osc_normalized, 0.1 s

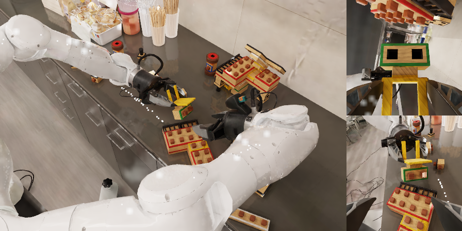R 522 -164 186, -9 82 -57, 98 -4 -22, 74. L 545 -32 147, 19 -98 0, 95 18 -25, 51. Camera 133 -458 807, 42 46 -78, 74 -67 0

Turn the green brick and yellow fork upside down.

[0.000, 0.000, 0.000, 0.000, 0.000, 0.000, -0.97, -0.019, -0.036, 0.014, -0.013, -0.014, -0.048, 0.73]
